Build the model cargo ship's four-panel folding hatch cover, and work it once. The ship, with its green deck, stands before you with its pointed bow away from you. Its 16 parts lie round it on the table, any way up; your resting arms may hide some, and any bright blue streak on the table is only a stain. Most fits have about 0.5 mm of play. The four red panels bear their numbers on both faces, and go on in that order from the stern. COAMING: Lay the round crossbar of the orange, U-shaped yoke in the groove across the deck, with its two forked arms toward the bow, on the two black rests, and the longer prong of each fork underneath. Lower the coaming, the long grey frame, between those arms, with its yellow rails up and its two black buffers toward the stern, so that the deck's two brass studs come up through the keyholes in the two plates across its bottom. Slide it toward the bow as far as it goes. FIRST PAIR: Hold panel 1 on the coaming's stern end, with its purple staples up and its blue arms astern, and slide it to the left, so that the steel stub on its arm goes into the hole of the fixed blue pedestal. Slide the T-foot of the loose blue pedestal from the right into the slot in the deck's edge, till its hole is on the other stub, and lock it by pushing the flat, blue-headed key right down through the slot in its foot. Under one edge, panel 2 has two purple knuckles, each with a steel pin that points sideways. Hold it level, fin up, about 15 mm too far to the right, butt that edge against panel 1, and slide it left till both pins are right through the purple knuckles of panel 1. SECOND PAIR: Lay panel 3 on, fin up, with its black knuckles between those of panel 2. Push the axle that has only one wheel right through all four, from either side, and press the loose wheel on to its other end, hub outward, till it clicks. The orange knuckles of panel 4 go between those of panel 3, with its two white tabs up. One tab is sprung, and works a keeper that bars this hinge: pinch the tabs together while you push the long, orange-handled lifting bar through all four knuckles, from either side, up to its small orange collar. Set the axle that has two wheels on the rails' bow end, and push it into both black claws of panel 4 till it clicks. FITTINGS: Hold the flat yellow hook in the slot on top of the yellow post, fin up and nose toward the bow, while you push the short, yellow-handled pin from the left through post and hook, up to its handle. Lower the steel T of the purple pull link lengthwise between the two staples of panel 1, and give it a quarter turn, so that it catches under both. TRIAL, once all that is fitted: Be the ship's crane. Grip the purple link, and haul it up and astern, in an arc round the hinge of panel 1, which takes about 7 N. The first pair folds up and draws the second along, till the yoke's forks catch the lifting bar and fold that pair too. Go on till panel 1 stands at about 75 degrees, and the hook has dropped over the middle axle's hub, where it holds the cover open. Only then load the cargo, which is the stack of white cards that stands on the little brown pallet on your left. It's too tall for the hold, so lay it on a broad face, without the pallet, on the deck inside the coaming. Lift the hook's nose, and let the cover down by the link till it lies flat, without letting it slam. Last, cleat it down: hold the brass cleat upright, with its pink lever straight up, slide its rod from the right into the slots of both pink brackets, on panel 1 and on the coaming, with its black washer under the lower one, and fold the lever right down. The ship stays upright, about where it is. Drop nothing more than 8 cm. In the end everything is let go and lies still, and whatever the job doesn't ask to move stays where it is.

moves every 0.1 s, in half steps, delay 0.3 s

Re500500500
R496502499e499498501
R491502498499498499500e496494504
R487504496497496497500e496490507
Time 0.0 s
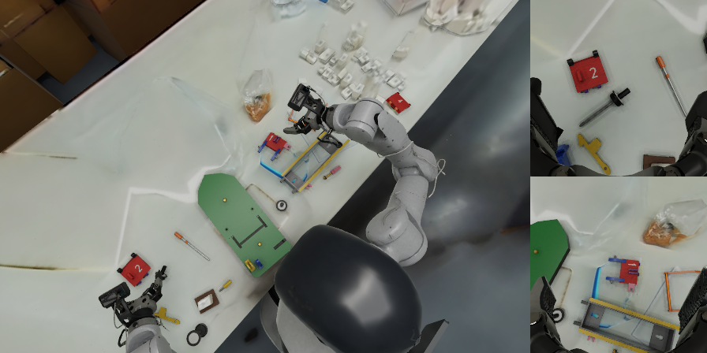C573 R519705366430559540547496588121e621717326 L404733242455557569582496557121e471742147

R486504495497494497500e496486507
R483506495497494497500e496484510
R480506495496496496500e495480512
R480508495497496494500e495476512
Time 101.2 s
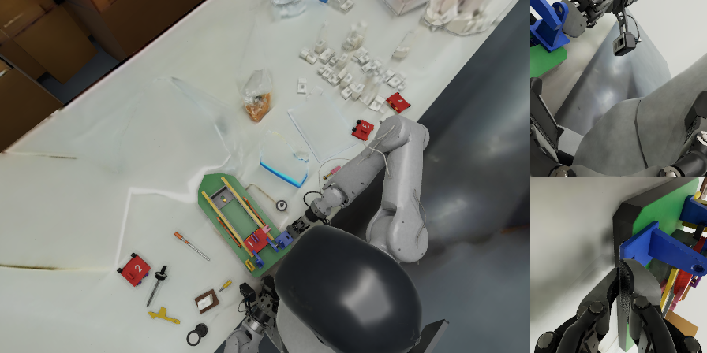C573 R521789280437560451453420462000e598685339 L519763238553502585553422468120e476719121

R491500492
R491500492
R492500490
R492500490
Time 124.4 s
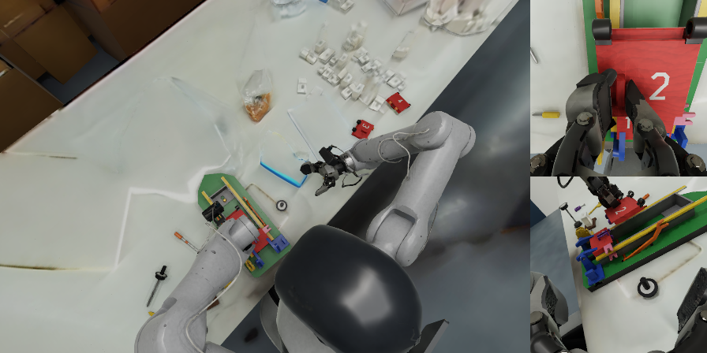C573 R534750319410514459467541585119e614665329 L474766287479595521572500569008e456652217

L499520501e522496517
L493504499
L494498500
hold
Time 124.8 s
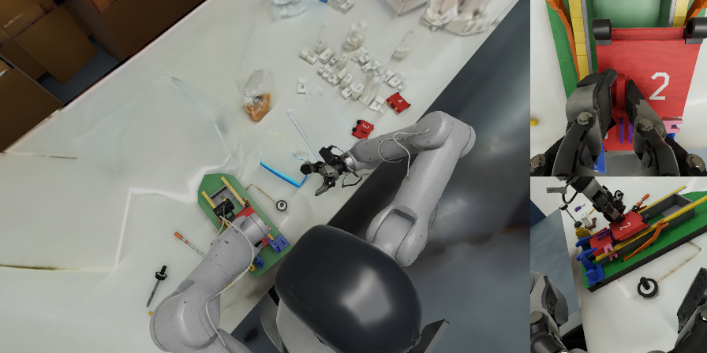C573 R534750319410514459467541585119e614665329 L480773289480596522573500568008e461654224

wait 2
L500502500501500501506
L501508499
L503508497
L504510496e517494511
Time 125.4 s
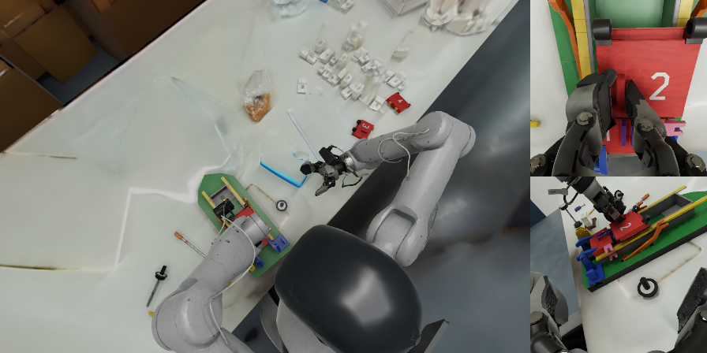C573 R534750319410514459467541585119e614665329 L479773289479595522573500568008e462653225

L506512497499500499500e519492512
L500508497
L501502496
L504502493
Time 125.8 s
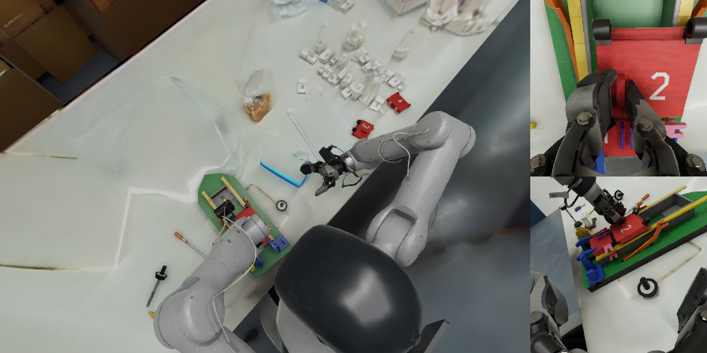C573 R534750319410514459467541585119e614665329 L480774289480595522573500568008e463653226

L505500491
L505500494
L501500496e510490501
L498500496e510490501
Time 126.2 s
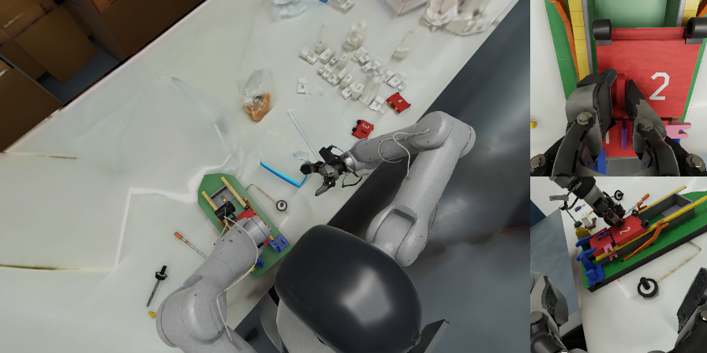C573 R534750319410514459467541585119e614665329 L480775288479595522573500568008e464653226

L494498495
L497500494
L496500496
L494500495
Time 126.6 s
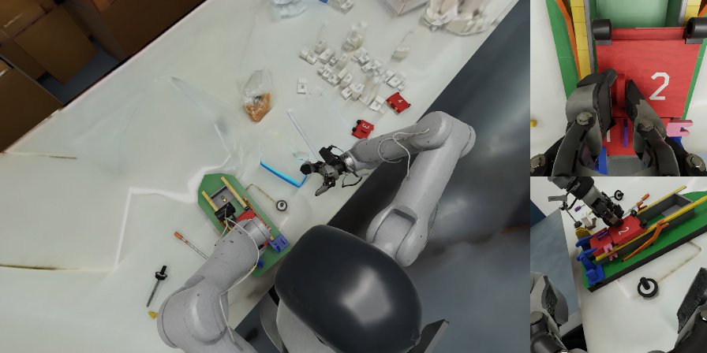C573 R534750319410514459467541585119e614665329 L480775287479595522573500568008e465652226

L494500495
L491500495
L491500495
L493498493
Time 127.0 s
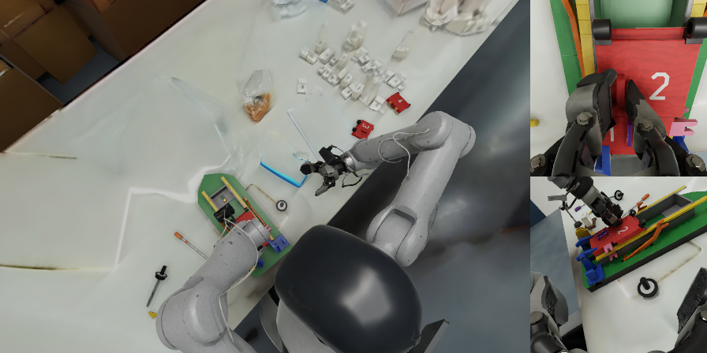C573 R534750319410514459467541585119e614665329 L479775286479595522573500568008e465651226

L496498496
hold
hold
hold
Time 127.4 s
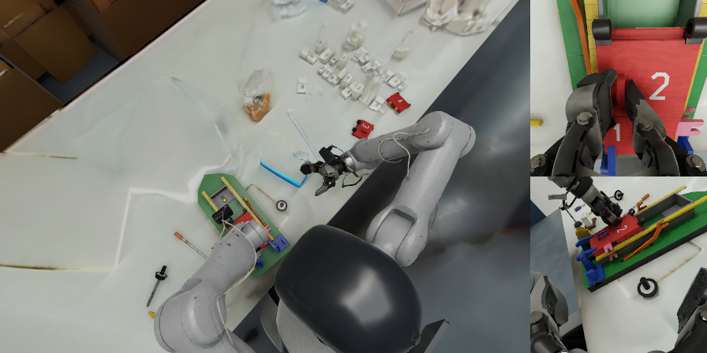C573 R534750319410514459467541585119e614665329 L478775285479595522573500568008e464651225

L500502503500502500500
L502502504
hold
hold
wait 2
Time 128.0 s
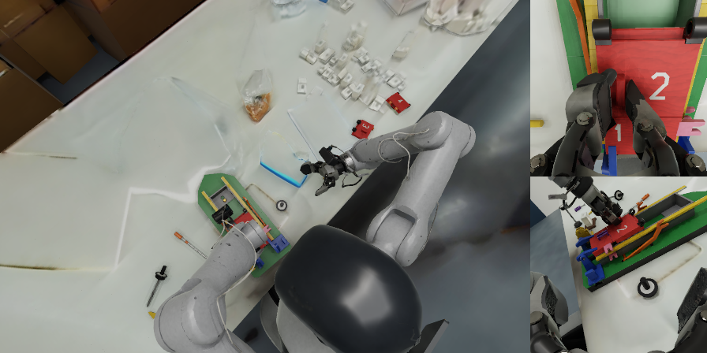C573 R534750319410514459467541585119e614665329 L478775285479595522574500568008e464651225

L500500500500500500518
L499500501500500500518
L500500500500500500513
hold
L503488494
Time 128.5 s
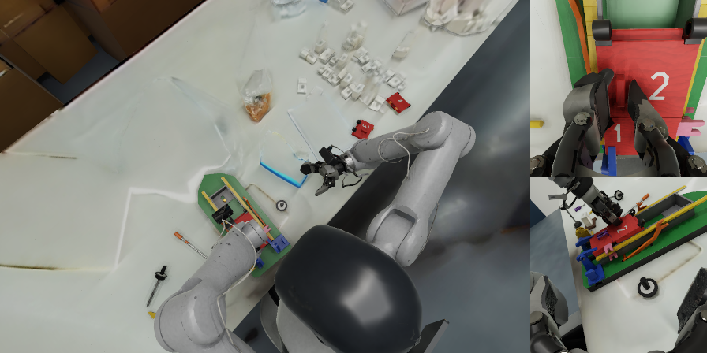C573 R534750319410514459467541585119e614665329 L478775285479595522574500568018e464651225

L505474491
L508458491
L509452490
L508460491
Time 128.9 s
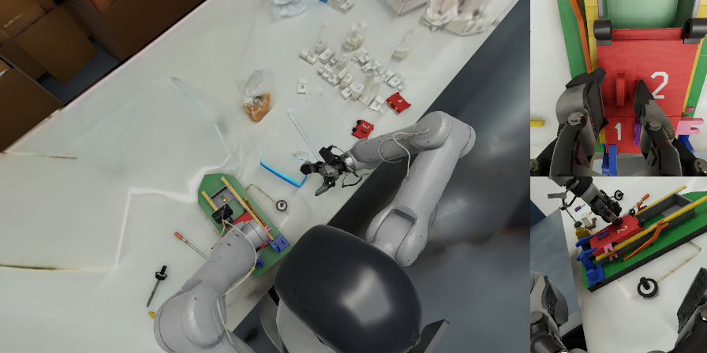C573 R534750319410514459467541585119e614665329 L478774285479595522574500568025e465650224

L507470493
L505484494
L503494497
hold
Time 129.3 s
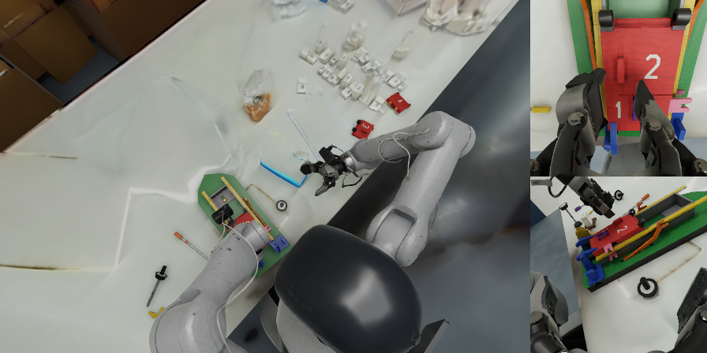C573 R534750319410514459467541585119e614665329 L479766283479595522574500568025e465645220

hold
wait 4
L485494492503494494540
L471486484508490488540
L439472472515480481540
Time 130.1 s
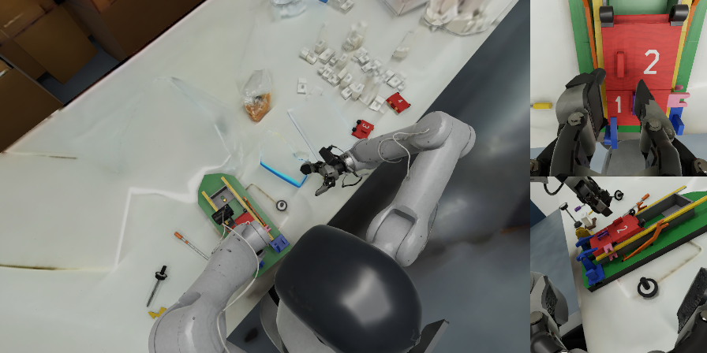C573 R534750319410514459467541585119e614665329 L480765283479595522574500568025e465643218

L422464461520474472540
L402456453523468466540
L394452447522464464537
L390450445525462463521
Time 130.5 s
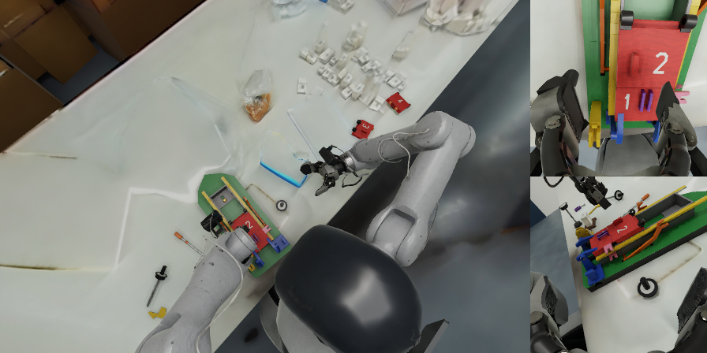C573 R534750319410514459467541585119e614665329 L472760279488595528566486574076e458642206

L391450447527462462509
L393452451525464463500
L396454454524466468500
L413462461519470474500e499554407
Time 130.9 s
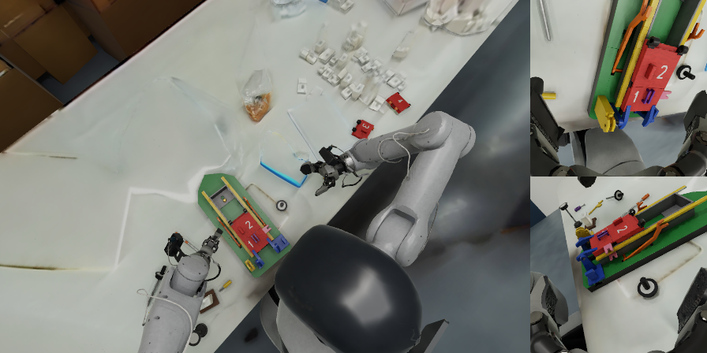C573 R534750319410514459467541585119e614665329 L452750269505590543540458582119e448645176

L426468468517476478500e501548428
L451478480514484485500
L463486485507488490500
L484494494503494494500
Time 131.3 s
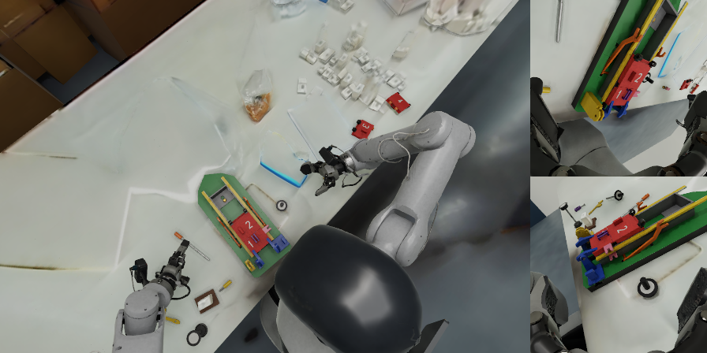C573 R534750319410514459467541585119e614665329 L433741260514580558510440580119e447654154

L491498498
hold
hold
hold
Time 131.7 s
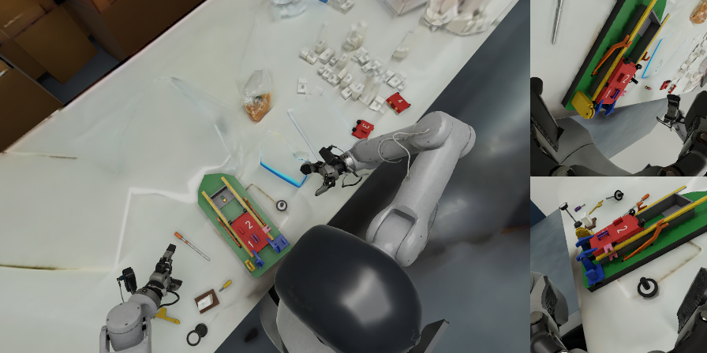C573 R534750319410514459467541585119e614665329 L427738258515576563501436577119e447657149

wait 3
R500488500500500500460
R500476500500500500460
R499462499500500500460
R499454499500500500460
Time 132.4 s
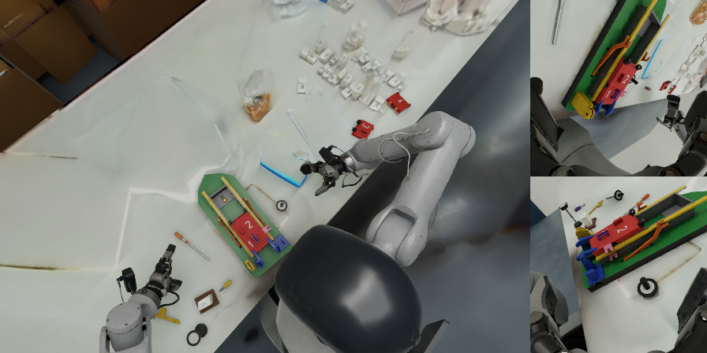C573 R534749319410514459467541585113e613664329 L427738258515576563501436577119e447657149

R500462500500500500460
R501474501500500500472
R500488500500500500488
R500496500
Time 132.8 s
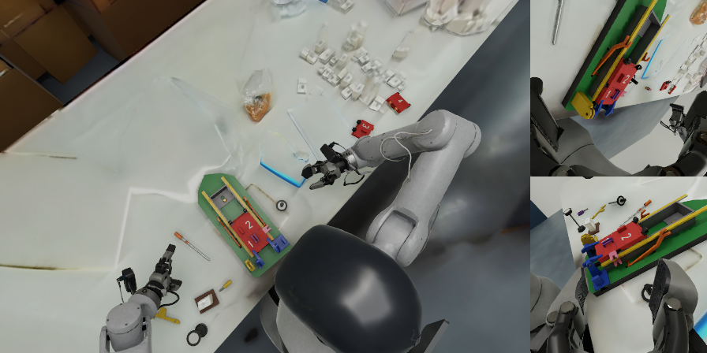C573 R533742319410514459467541585054e612658327 L427738258515576563501436577119e447657149

hold
hold
R500502503501500499500e499498499
R500510508503500494500e499498499
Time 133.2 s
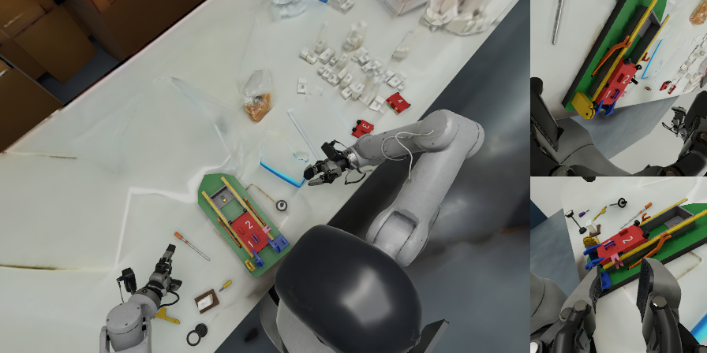C573 R534740319410514458467541585035e611655325 L427738258515576563501436577119e447657149

R504524520507502490500e500500500
R506534529512502487500e501502501
R509544538513504482500e500504503
R512552549516504479500e502506504
R518560560517506475500e502508504
R524562571517508472500e502508504
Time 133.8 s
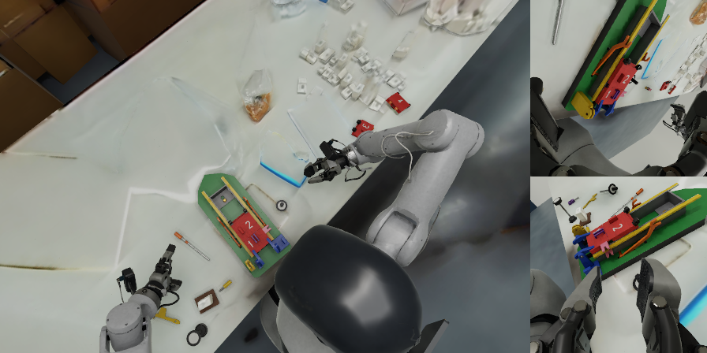C573 R535746324411524461472539588035e611656326 L427738258515576563501436577119e447657149

R532564578518508468500e502508504
R539564585520510467500e503510506
R548562590518512465500e503510506
R557560595517512464500e503512506
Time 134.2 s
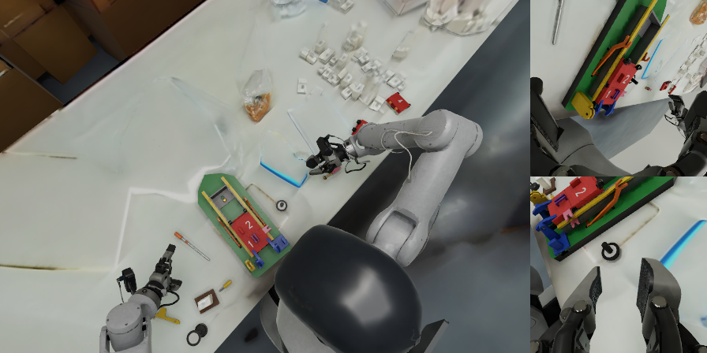C573 R540759337417546469483532593035e611657326 L427738258515576563501436577119e447657149

R564554599515514463500e503512506
R571546597514516461500e503510506
R579538594512518460500e503510503
R582530591511520461500e504510504
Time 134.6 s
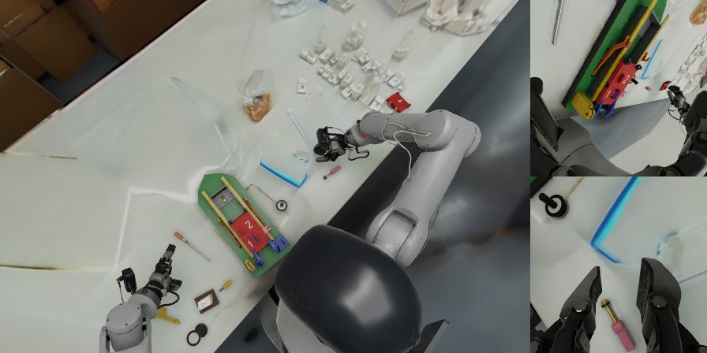C573 R552771356430570483498523597035e612658327 L427738258515576563501436577119e447657149

R587520585507520463500e503512506
R590512577505520464500e503512506
R589506568504520466500e503512506
R588500558500520467500e503512506
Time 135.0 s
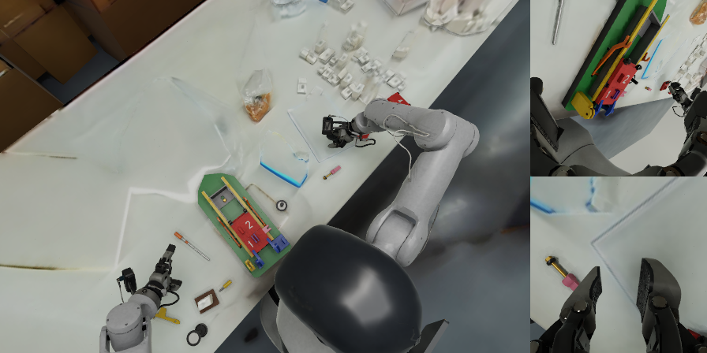C573 R571779375453588497517513598035e612660328 L427738258515576563501436577119e447657149

R584494550499520469500e502512504
R580490540499520472500e503510503
R574486532498520476500e503508503
R566484525496518480500e503508503
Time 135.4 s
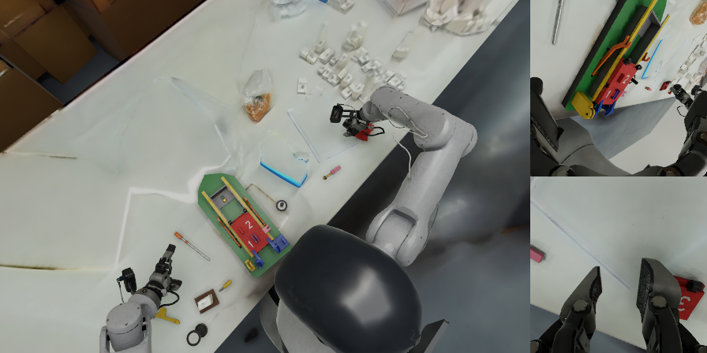C573 R590779388477597502533505594035e613662328 L427738258515576563501436577119e447657149

R559484519495514482500e503508503
R550486511495514485500e503508503
R540486507495512487500e501506501
R533488506497510489500e501504501
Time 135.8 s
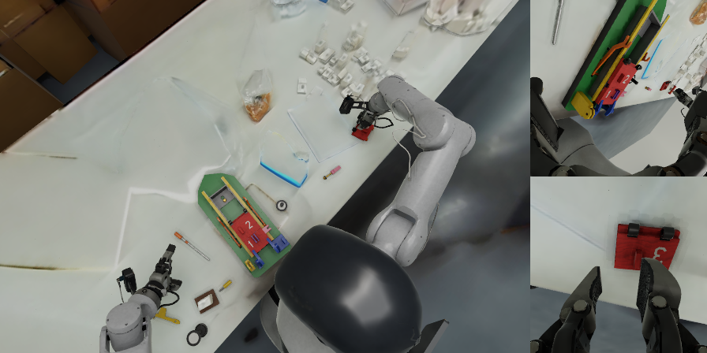C573 R606775393495600502546501589035e613663329 L427738258515576563501436577119e447657149

R521492503498506493500e501504501
R513498501e503502500
R506500500e501502501
hold
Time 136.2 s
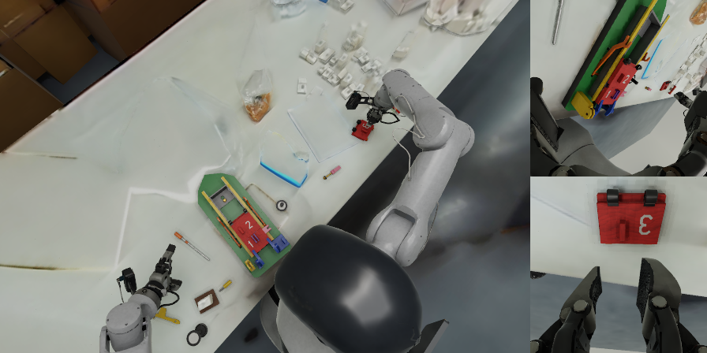C573 R614772394504600499552499585035e613664329 L427738258515576563501436577119e447657149

hold
hold
hold
R499514499
